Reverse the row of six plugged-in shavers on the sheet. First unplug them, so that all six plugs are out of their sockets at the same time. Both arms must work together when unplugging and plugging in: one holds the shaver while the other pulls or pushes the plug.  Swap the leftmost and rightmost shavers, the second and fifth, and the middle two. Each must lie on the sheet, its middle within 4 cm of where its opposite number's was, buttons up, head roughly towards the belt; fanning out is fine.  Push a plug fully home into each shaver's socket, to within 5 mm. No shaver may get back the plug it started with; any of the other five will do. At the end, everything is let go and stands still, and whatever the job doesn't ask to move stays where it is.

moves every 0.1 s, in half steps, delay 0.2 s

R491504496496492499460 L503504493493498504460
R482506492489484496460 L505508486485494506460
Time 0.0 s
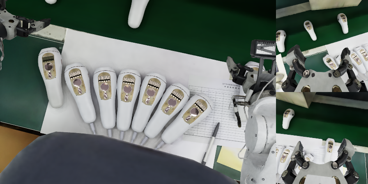C581 R574692303508557581600497492121e563687180 L430690335540559571587499452120e404680218

R476508487482478494460 L512506483479494507460
R470508485480474494460 L514508480474492510468
R465510483480470494460 L515508478472492513480e463482542
R465512483480468492460e559480523 L519508475470492511491e452474548
R467512483478468493476e568474527 L516514472466492514500
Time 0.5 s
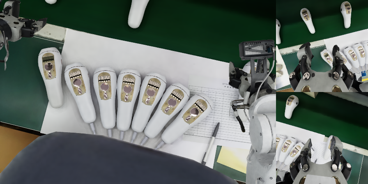C581 R567695299494569572599494513049e569685184 L432693330530575559591495459060e399677225

R469512483477468491489 L518512473466490514500
R468510485477468491500 L512514473467490516500e376382586
R465510483478470493500e559466540 L506516472467492518500
R466510485480470492500e581448539 L504516474467492518500
R471514482477468491500 L507514476467492518500e470388589
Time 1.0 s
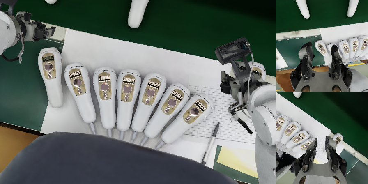C581 R556699294479584550589496545026e584678193 L437697320515594531596494471059e380656244

R471514482479468490500 L505512478469490517500e489394587
R474512484481468488500e563432551 L504510481469490517500
R471512482485466487500e553436549 L506510480469490516500
R476510485488466484500 L508508480469488516500
R472510486492464485500 L508510480469488516500
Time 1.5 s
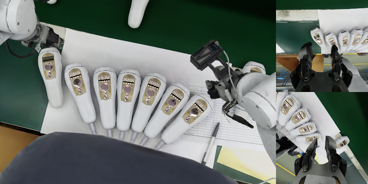C581 R548702289475592530574499567026e597666203 L439701313503600504598498480059e378636262

R472510486494464485500 L508510482469490516500
R472512484494464485500e515456546 L510512479471490515500
R472510484494464483500e513454548 L511514477473488515500
R474510486494464483500 L515524468480484511500
R472510486494462485500 L518532461490480509500
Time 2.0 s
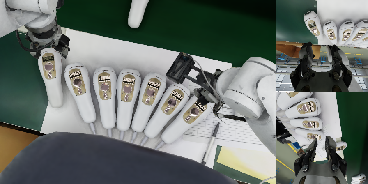C581 R540706284481597515545495589026e601656215 L444705304492596473600506492059e387623275

R470510486495466487500 L523540449499480502500e502496501
R474508487497470488500 L528546444504480499500e516430517
R479506490498476490500 L515536458507484503500
R481506490496478491500e494468536 L511538460511480504500e527424518
R479506490495476489500e491466539 L511544452515478503500e514456509
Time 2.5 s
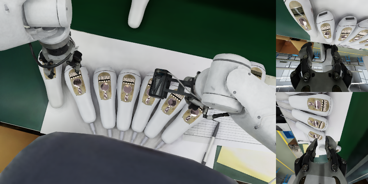C581 R533708280488599507520495598026e599649225 L451714293498596471599505510059e391618278

R480504492497474488500 L512546448515480503500
R479506490498476490500 L516542447513482501500
R481506490496480493500 L516534453508486498500
R486506491496482493500e488470529 L516526461505490497500
R489504496499486494500e492466529 L515522470505490497500e509502504
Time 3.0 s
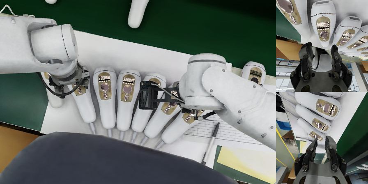C581 R529710278494600502501498600026e597644232 L455723284501598483597503526059e393613280

R494500499499492496500 L510514479502494500500e519484512
R495500497499494496500 L502510489504498501500
R493502497499492496500 L506510490504496499500
R493502496500492498500e494462520 L507510484502494500500e519488510
R495502497500494498500e497452521 L507510486e526480513
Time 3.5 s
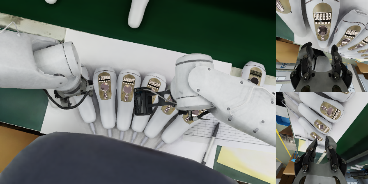C581 R527710277498600501492499600026e595639236 L457727279503599487595501532059e394614280

R500500502501494496500 L502508491504498501500
R496500499499494496500 L502508491
R495500497498494499500e492468516 L506508488502496500500e518488508
R495500497e494458518 L504508489e523484511
R502498501 L499504496
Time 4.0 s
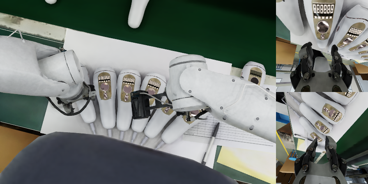C581 R525711276499600499487500599026e594633240 L459729276505599489593499537059e397613282

R502500501 L498500500
hold
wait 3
R493502497502490500500 L502512500
R486504493504482499500 L503524497500500498500
R479506489506472499500e489478513 L499536496
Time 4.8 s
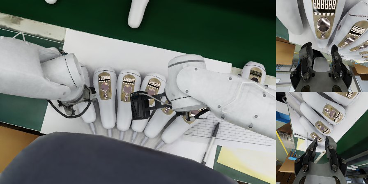C581 R525711276500600501483499598026e593628242 L460731276505599490593499536059e400612283

R474510486506464499500e485476516 L497540495
R479508489506462499500 L497538497498502500500e523514509
R476508487506462501500 L495534497498504500500e522512507
R474508486506462501500 L494528499
R473512482506462499500e484492512 L495524497500502500500
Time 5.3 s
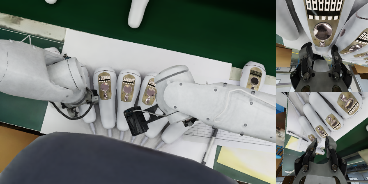C581 R520713275499600506456494590025e590626244 L459739275506599489594499535059e403616284

R473512482506464499500e485490514 L498514499500502500482
R476508485506462499500 L498506499500500500482
R476508485506462501500 L500502498500500500487
R474510484506464501500 L500502498500500500487
R473512482504464499500e479480517 L497492505498500500487
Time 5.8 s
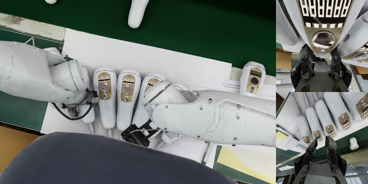C581 R513715271496599512426489567025e587625247 L459741275506599489594499534054e404617285

R473512482504462499500e476470520 L496484509
R479508489508462498500 L494474526491504498490
R478508487506462499500 L494470536487506497490
R474510484506462499500e477480516 L491476549487502497490
R473512482506464501500e470468519 L492484543487502497490
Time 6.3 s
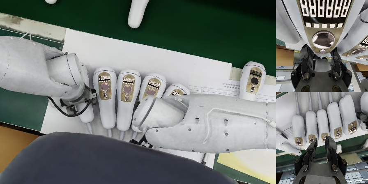C581 R506718268492598515408487538026e582623250 L458737279507598480595500531054e405614285

R478508487508462498500 L492492529494502499490e520482506
R478508487506462499500 L497496515e518484506
R476508485506462499500e459460520 L499498504
R476508485506464499500e450448522
R481508490507462496500 L503498503
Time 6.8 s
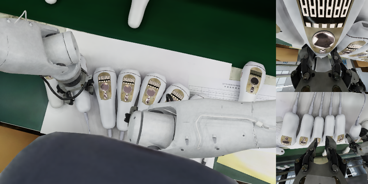C581 R499720264486598517401485504026e575617254 L457735283507597475595501530054e406611285

R479508489508462498500 L503498503
R473510488506464499500e440460514
R469510489505468497500e429458514
R455508502504478493500 Le511492504
R435508505500490492500 Le511490504
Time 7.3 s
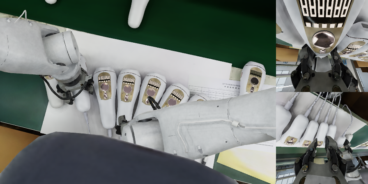C581 R492722260482597517404487475025e562609257 L457735283507597475595500530054e407610285

R439504504499494494500
R436506501497498495500e423500504
R433508505496502491500e414502502
R426504509498500492500
R448502506
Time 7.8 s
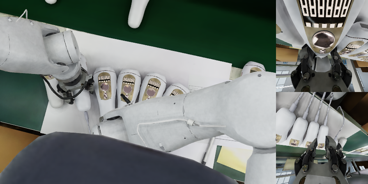C581 R476724262490598514404495471025e544609259 L457735283507597476595500530054e408609286

R459506499497500497500
R463510498497502495500
R459508501497500497500
R467506500497500497500
R474506502
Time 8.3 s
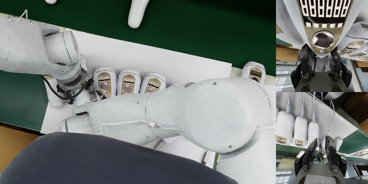C581 R467726263494599512404498472025e532611258 L457735283507597476595500530054e408609286

R477506499
R487504497
R493506497500500498500
R494510499
R489512498 Le509494502
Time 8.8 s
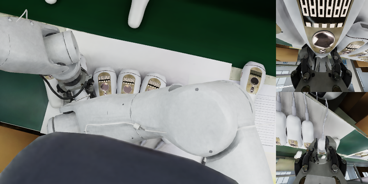C581 R463727263496599512404499472025e527614257 L457735283507597476595500530054e408609286

R491512498 Le509494502
R491510498498500499500
R495506497
R495502497
hold
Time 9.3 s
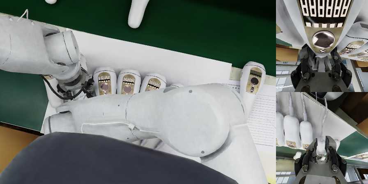C581 R462729264497599512404500472025e526616257 L457735283508597476595500530054e409609286

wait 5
R500508502
R500516502
R502522501
R502524501500498500500
R502520500
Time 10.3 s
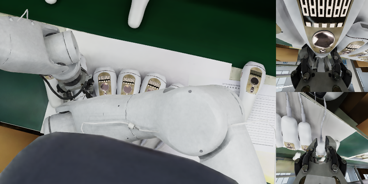C581 R461731264497599512404500472025e526619257 L457735283507597476595500530054e409608286

R502516500
R502508500500500500475
R502504500500500500475
R502502500500500500487
R500500500500500500492
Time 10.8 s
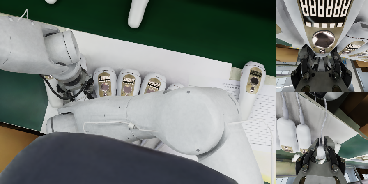C581 R461734264496599512404500471009e526622257 L457735283507597475595500530054e409608286

R500500500500500500492
R502502500500500500492
R500500500
R500500500
R503500495
R504500489
R505500485
R506502480
R506502480
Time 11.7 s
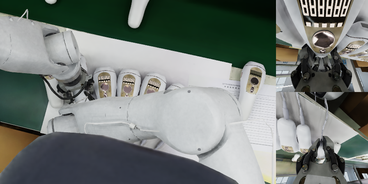C581 R462734263496599513404500471009e526622257 L457735283508597475595500530054e409608286

R505502476
R504502474
R502500489
R499498496
hold
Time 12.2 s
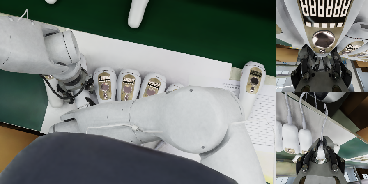C581 R463735259496599512404500471009e527623257 L457735283507597476595500530054e409608286

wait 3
R504512499500498500492 L500478500
R508526498500494500492 L500458500
R511536495500492498492 L496438501
R509538494500492498492 L492430500
R505526495 L494454501
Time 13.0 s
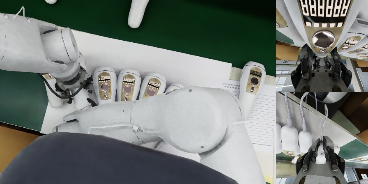C581 R464739259496599512405500468009e527624257 L456726283507597475595501530054e405603284

R503516497 L470474505504502501490
R500514500e506520499 L440482506504504501490
R498510499e508520500 L454486505
R500504498498500500516 L454496505504500501490
R498500499500500502516 L442504505506504501490
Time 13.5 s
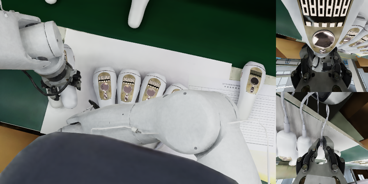C581 R465743258496599512406501466009e526627257 L448720284506597478596500529054e398596280

R500500502500500500513 L429508504504502501490
L430506506504502501490
L428504507506504501490
L430504506506502501490
L432506506504502501490
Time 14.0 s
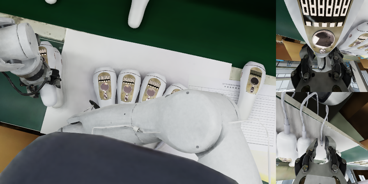C581 R465743258496599511406500466023e527628257 L430721287505598483597499525054e389594274

Re506510501 L430506506505502503490
Re508510500 L428506509505502503490
L432516508504502501490e463510472
L432526510506502501490e465520475
L458520504
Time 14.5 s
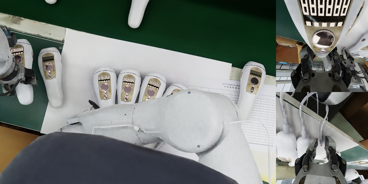C581 R464743258496599511406500466023e528629257 L412724289503599488598500521054e382594269

L479534497
L491548498
L491542496
L498534499
L500532502
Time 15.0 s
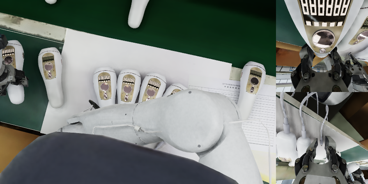C581 R464743258496599511406500466023e528629257 L407733289503599489598500522054e381599269

L502530500
L500524498
R500502500 L502520500
L502516500
R500504500 L502514500e498516500
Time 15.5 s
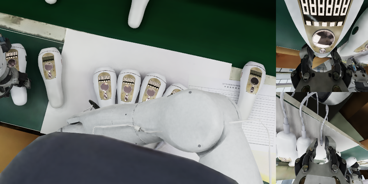C581 R464743258496599511406500466023e528629257 L407738289503599489598500522054e382603271

L500514500e498516500
L500514500
L500514500
L502508501
hold
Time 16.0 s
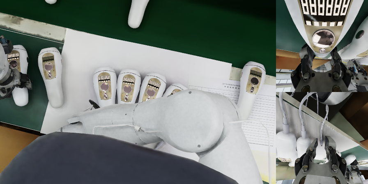C581 R464744258496599511406500466023e528630257 L407741289503599489598500521054e383606272

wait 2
R500504500
R500506500
R500506500
R500504500
R500504500
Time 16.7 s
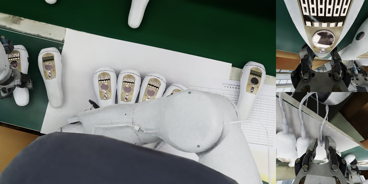C581 R464744258496599511406500466024e528629257 L407742289503599489598500521054e383606273

R502504500
R502504500
R500504500
R500504498
R502504500
R502504500
R500504500
R500504500
R502504500
R502504500
R500484500 L500500500500500500514
R500464500 L500500500500502500505
R505440503
R512430506503502503500
R536446506503508505500 L498484499
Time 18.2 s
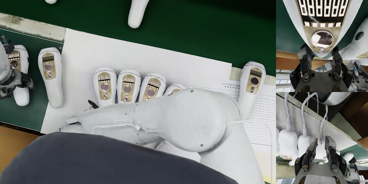C581 R465738258496599510406500466024e531626258 L408742289503599489598499521060e383606272

R560464500502510508500e564460512 L498468499
R551480500501508506500e543458506 L500470500
R556488503503508503500 L500466502
R566494503503512505500 L500456498
R580496498501514506500e560468500 L500450502
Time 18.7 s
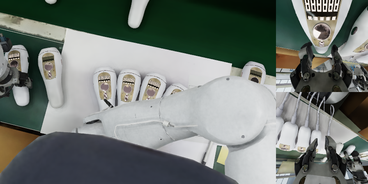C581 R475730258492599513404495472024e542618260 L408736289503599488598499521059e381602270

R549496497501508504500e522460499 L502468501
R552494502502506501500 L514478499e486494485
R562494502503510505500 L524478490e489496486
R580496498503512505500 L537472493
R551496500501508504500e531474493 L524480498
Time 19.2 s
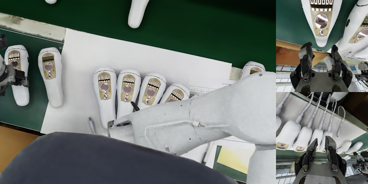C581 R491729258488598515402491481024e553612259 L410728288502599488598500521059e378598267

R547490499501508504500e529468491 L539492493
R560482500503508505500 L560498486
R569482496503508503500 L567498480
R551476498502506501500 L565500481
R533470499 L569500480500504500500
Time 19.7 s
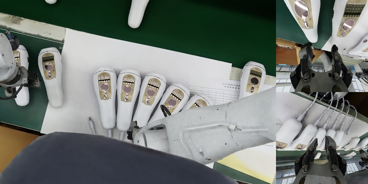C581 R505727257485597518402487488024e565606256 L422725286503599489598499521059e381598269

R527468500 L571500477
R516480500 L571500477
R504490501 L571502477
R500496500 L569502480498504500500
L569502480
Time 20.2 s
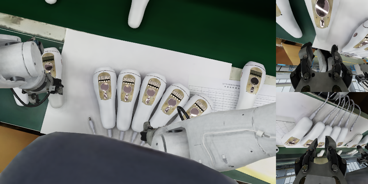C581 R511723256485597518401486489024e571601253 L439725281503599490598499521059e388601275

R499496502 L572500481
R499496502 L570500482500504500500
L570502482
L570502482e568500527
L568502482e571496524
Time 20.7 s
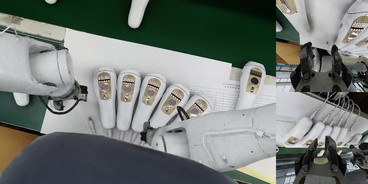C581 R511722256484597518402486489024e572600253 L459725276502599488598500519059e402605283

L559502488
L549504491501504498500
L538506489
L531506493e547492507
L527504494e549486507
